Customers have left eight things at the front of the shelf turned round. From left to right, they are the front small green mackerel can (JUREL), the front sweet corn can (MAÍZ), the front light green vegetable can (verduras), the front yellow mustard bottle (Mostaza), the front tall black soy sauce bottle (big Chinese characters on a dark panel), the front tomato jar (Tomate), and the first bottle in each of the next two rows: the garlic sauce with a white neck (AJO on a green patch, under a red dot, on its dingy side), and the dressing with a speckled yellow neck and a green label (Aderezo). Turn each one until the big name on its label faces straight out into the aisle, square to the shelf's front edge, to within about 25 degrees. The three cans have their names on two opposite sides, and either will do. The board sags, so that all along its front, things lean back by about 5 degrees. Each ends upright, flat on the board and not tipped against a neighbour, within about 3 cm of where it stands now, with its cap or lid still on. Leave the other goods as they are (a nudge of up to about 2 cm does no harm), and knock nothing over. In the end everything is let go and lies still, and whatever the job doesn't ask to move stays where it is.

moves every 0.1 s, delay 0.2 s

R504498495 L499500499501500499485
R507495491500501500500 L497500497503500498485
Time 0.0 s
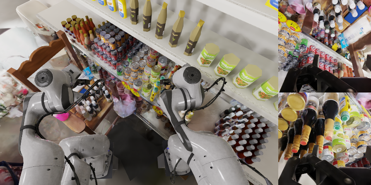C561 R549693371500589546400501498089e572646224 L412690369499587548400501497089e433647219

R517489479500503500500 L497502498504502496487
R527484467500505499500 L497504499506504495500
R538476454501507499500 L499507504506508494500
R546470445502508498500 L503510508506512493500
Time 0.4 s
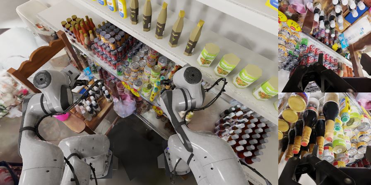C561 R551693369500589545400500499089e572650221 L411691368501587550400503497074e431648218

R550467440503509498500 L509515515505517494500
R552466438503509498500 L513518522504520494500
R551466437503508498500 L517521529501522496500
R551467438502508498500 L518523535499524498500
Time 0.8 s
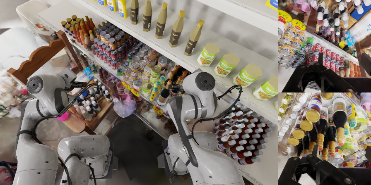C561 R563685354505589544400501508089e571664212 L411694369512584553401507511074e425648218

R550468438502507498500 L518525539497525500500
R550469439502507498500 L516524541497525501500
R550469439501507498500 L513523543496525502500
R549469439501507498500 L512523544496525503500
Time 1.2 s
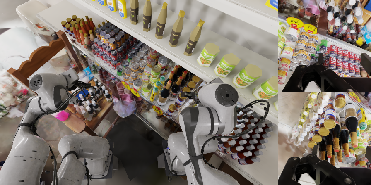C561 R576676337509589545401502517089e569679205 L418702376525584548406508534074e414643227

R549469438501507498500 L511523544496524504500
R548469438500507498500 L511523545497524504500
R548469438500507498500 L511524545497524505500
R548469438500507498500e477505501 L511524545497524505500
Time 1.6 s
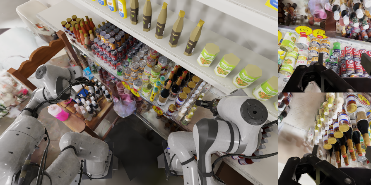C561 R589668320514588545403503525089e565687203 L422709385534586538418507556074e405634243

R544472443500507498500e476500502 L510524545498524506500
R540475447499506498500 L510525545498524507500
R531481458499505499500 L510525544498524507500
R524485467498503499500 L510525543498525508500
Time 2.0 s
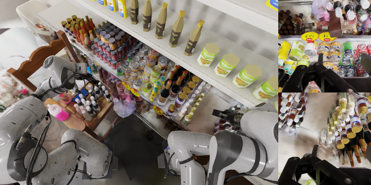C561 R602660304519588545406504533089e562690203 L427717394538588528433505574074e402628261

R516490479e480490504 L510525542498525508500
R510494486e478489505 L510525542498525509500
R507496490 L510524542499525510500
R505497493 L509525542499525510500
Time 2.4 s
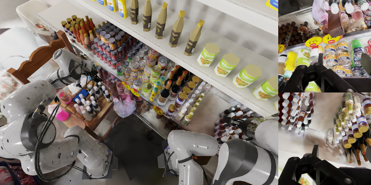C561 R606657298520587545406504535089e558690204 L432724404539590518453503588074e408624280

R503496495 L509525541500525511500
R503496497e478488506 L508526542500524512500
R502496498e477488507 L508526542500525513500
R500497499 L508528542500525513500
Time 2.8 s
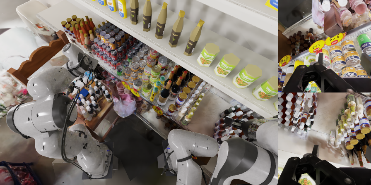C561 R607657296522588543407506536089e554688205 L436731413537592510475499597074e423623297

R499497500 L508529542501525513500
R499498501 L508531541501525512500
R500499502e484498505 L507531540501524511500
R500499503e484499505 L508530540501524510500
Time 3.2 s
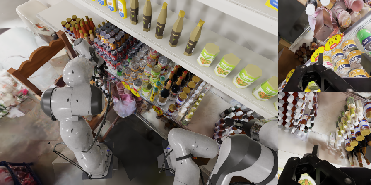C561 R608656295521589541407505536089e548686207 L441738423528596505500495600074e443628311

L509529540501524509500
L510528540502524508500
L511528540502524507500
R500502501e483499506 L511528540503524507500
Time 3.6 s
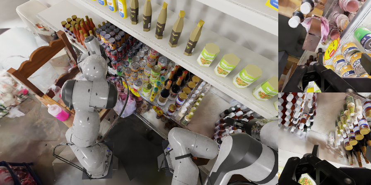C561 R608656296521588542407505535089e545685208 L444747432519598502524494597074e452636322

R499502501e482498507 L511527541503524507500
R500503501 L511527542504524507500
R500503500 L511526544504524508500
R500502501 L511526544503523509500
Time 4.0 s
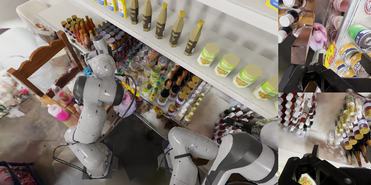C561 R607655296520588543406505535089e542684209 L449754440513599501547493588074e458644330

Re485498506 L510523543501520510500
Re484497507 L509520541500518510500
L507515536498515510500
L506511531496512509500
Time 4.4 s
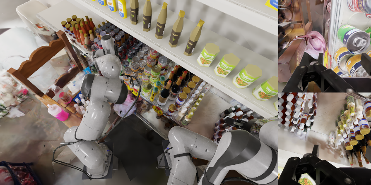C561 R607656296520588543406505535089e538683211 L454761450506600501564495577074e461653337

L504507525495508508500
Re487497507 L502503521494505507500
Re489498506 L499502516496503505500
L498500513497501503500
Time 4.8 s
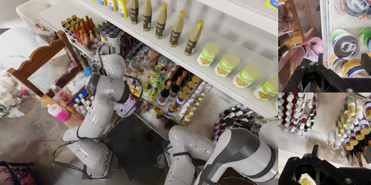C561 R607656296521588543406505535089e535682213 L457764455498600497571504570074e463661343

L497500510
L497499508
L497498507
L498498506
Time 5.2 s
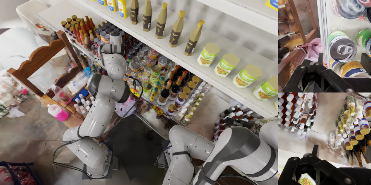C561 R608656296521588542407505535089e533682214 L457765457497600496572505569074e462664345

L499499505
L499500504
L500500502
hold
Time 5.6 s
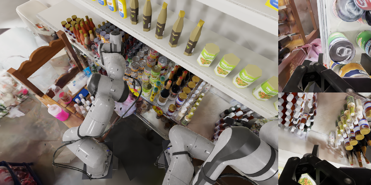C561 R608656296521588542407505535089e533681214 L456764458496600495572506570074e461665346

hold
hold
hold
hold
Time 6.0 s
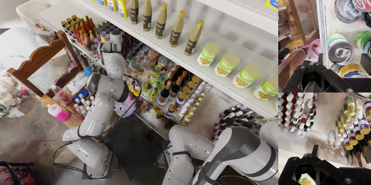C561 R608656296521588542407505535089e533681214 L456764459496600495572507570074e461666346

L500501499
L501502500
L501508500
L501515501
L500522501
L499526502
L499524504
L499521505
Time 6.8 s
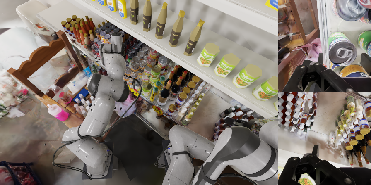C561 R608656296521588542407505535089e533681214 L457769457496600493572508569074e461668347

L500514506
L500509506
L500505506503500500500
L501502506503500500500
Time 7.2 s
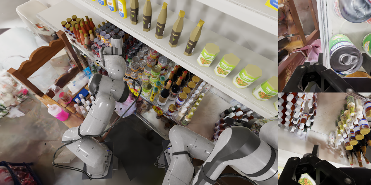C561 R608656296521588542407505535089e533681214 L456774457495600492572509569074e461670348

L501501506503500499460
L501501505503500499460
L501501505503500499460
L501501503502500499460
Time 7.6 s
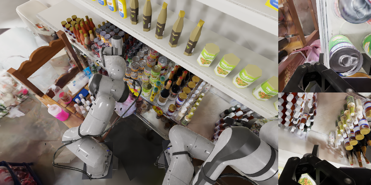C561 R608656296521588542407505535089e533681214 L456774458495600493572508569062e461670348

L500499500501500499460
L500496498501499499460
L500493498501492500460
L501491498501485500490
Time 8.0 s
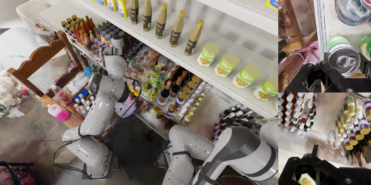C561 R608656296521588542407505535089e533681214 L456774459495600495572507569056e461670348

L501489497501470501490
L501487497502458501490
L501486497502445502490
L502487496502436502490
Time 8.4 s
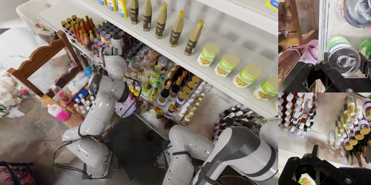C561 R607656296521588542406505535089e533681214 L456774459495600496546506588056e462670348

L503490495502435502490
L503494494501437503490
L502498493501448503490
L501499493500457502490
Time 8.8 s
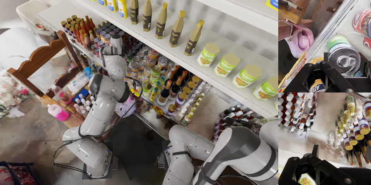C561 R607656296521588542406505535089e533681214 L456772460496600496491503599056e462670348

L501499494500469501490
L501498494499479501490
L500496494499488500490
L501494494499493500490
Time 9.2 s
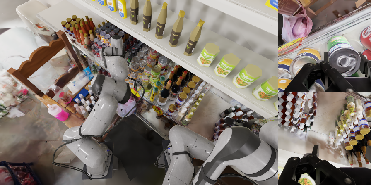C561 R607656296521588542406505535089e533681214 L456773459495600496455501590056e464671348

L502493495499496500490
L502493495
L502493495
L502494495
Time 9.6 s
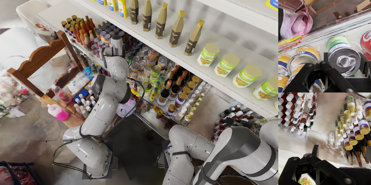C561 R607656296521588542406505535089e533681214 L456774459495600496451501587056e464672347

L501497496
L500499497
L499500498
hold
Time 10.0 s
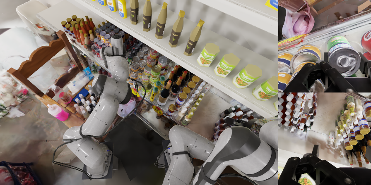C561 R607656296521588542406505535089e533682214 L457772458495600495450502587056e465671347

hold
hold
hold
hold
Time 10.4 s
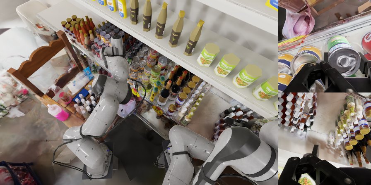C561 R607656296521588543406505535089e533682214 L456773458495600495450502586056e465671347

L501500500
L501501500
L501504501
L501506501
L500507501
L501507502
L501507502500501499515
L501505503500501499515
L501505503500501499515
L501504503501501499509
L501502503
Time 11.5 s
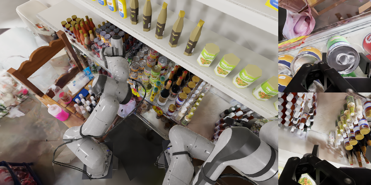C561 R607656296521588543406505535089e533682214 L456773458495600494450502586071e466671347

L501499503
L500493501
L499487500
L495481495
L491478490
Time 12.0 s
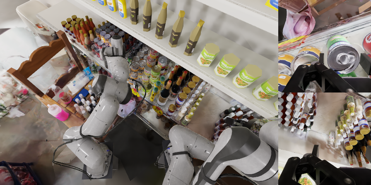C561 R607656296521588542406505535089e533682214 L457772458495600495450502586071e465671346

L484477481
L480477474
L476471467502502499518
L475466463505502498518
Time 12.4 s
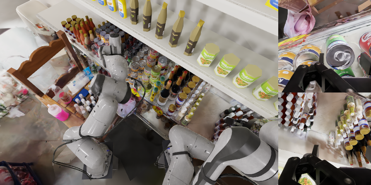C561 R607656296521588542406505535089e533682214 L454766456498600496449503586071e464665344

L482462457507509496516
L491461450507516495507
L511471446506531496500
L527481444505542498500
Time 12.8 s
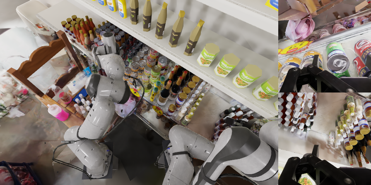C561 R607656296521588542406505535089e533682214 L447756450501600502453499588089e462653336

L544493445504555500500
L555502447503563502500
L560507450503567504500
L560508452503569504500
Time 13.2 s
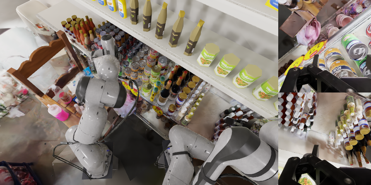C561 R607656296521588542406505535089e533682214 L458751437505600504499496600089e459640325

L558509456503569505500
L555509459502568505500
L549516471500558505500
L545524482498549506500
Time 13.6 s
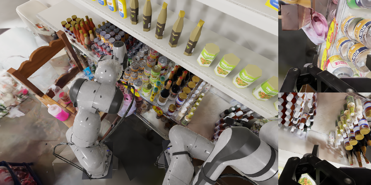C561 R607656296521588542406505535089e533682214 L477754425504600503563495577089e458636319

L534533499495535507500
L526540513493523509500
L515539521493514509500
L508535525494508509500
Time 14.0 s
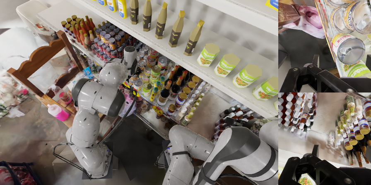C561 R607656296521588542406505535089e533682214 L491760418502600498588499547089e461638319

L503525520497505507500
L500514515498504505500
L499507510499503504500
L498502507499503503500
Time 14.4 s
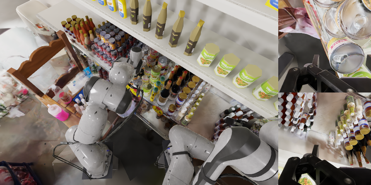C561 R607656296521588542406505535089e533682214 L494768423496600494590506543089e466645325

L497502505499503502500
L497502504499503503500
L497503503499503502500
L499503502
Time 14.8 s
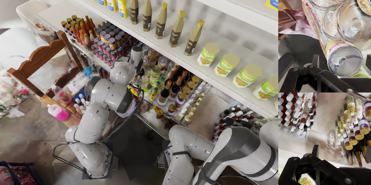C561 R607656296521588542406505535089e533682214 L494768424496600493591507542089e467646327

L500503501
hold
hold
hold
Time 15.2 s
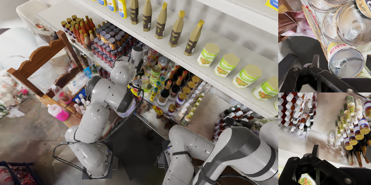C561 R607656296521588542406505535089e533682214 L493769424494600493591508540089e467647328

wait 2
L500500501
L501502502
L503506503
L505510505
L506515506
L506518507
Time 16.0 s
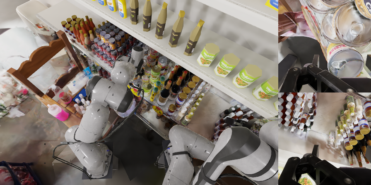C561 R607656296521588542406505535089e533682214 L494770425494600493591508540089e468648329

L505519505
L505518503
L506514499
L508510495502498499500
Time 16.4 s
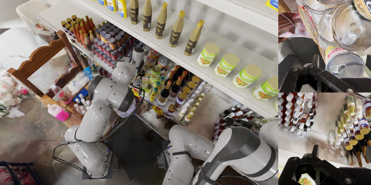C561 R607656296521588542406505535089e533682214 L494775425493599491592510539089e469651330

L510506492503498499500
L510504489503498499500
L509503486503497499500
L508502485503497499500
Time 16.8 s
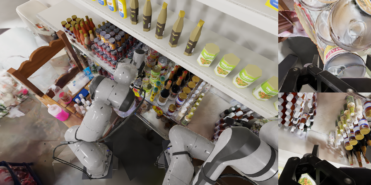C561 R607656296521588542406505535089e533682214 L496777424493599491592510538089e470652331

L506500486502497499500
L504498487502497499500
L503497490502497499500
L502496491503497499500
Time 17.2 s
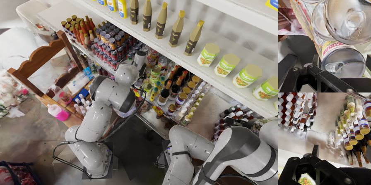C561 R607656296521588542406505535089e533682214 L498778422493599491592510538089e470651330

L502496492503497499460
L501496492503497499460
L501497492502497499460
L501497493502497499460
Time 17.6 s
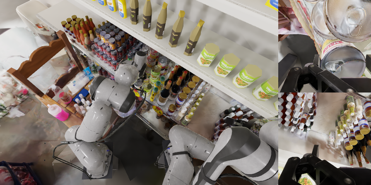C561 R607656296521588542406505535089e533682214 L498778421493599491592510538077e470651329

L500496493502497499460
L499495494501498500460
L499492497501496500490
L499488500501494500490
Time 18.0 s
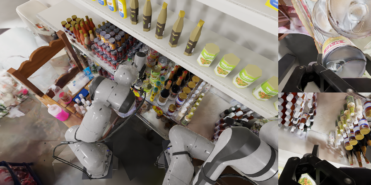C561 R607656296521588542406505535089e533682214 L498778420494600493591509540077e470650328

L499486502502484501490
L500484502502474502490
L500487501502463503490
L501491499502456503490
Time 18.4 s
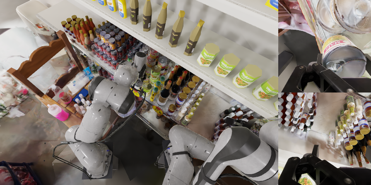C561 R607656296521588543406505535089e533682214 L498776420494600494585509552077e470648327

L501496498501458502490
L501500497501463501490
L500501499500474501490
L500502500500482501490
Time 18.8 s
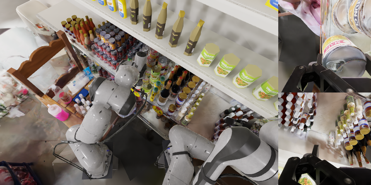C561 R607656296521588543406505535089e533682214 L499775419493600494554508584077e471648325

L500501502499490500490
L501501503499494500490
L501500504499497500490
L501500504
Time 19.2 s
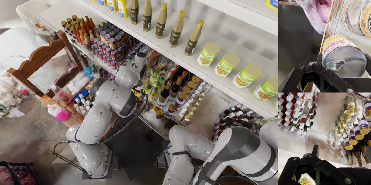C561 R607656296521588542406505535089e533682214 L499775418493600494545508589077e472648325

L501500504
L501500504
L501500504
L502499504
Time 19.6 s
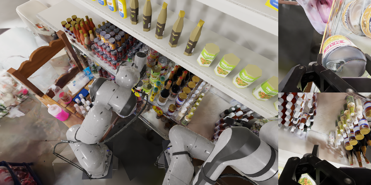C561 R607656296521588542406505535089e533682214 L498775418494600494544508590077e472648325

L502499504
L502500504
L501500503
hold
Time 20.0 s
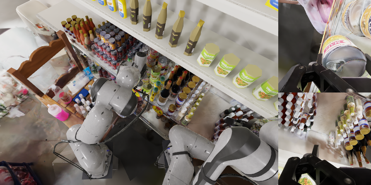C561 R607656296521588542406505535089e533682214 L499775419493600493543509590077e473649325

hold
hold
hold
hold
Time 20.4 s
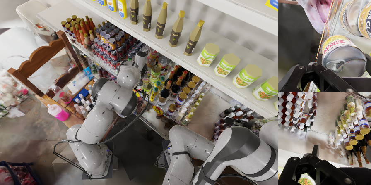C561 R607656296521588542406505535089e533682214 L499775419493600493543509590077e473649325

L499500499
L499501499
L498502500
L497504500
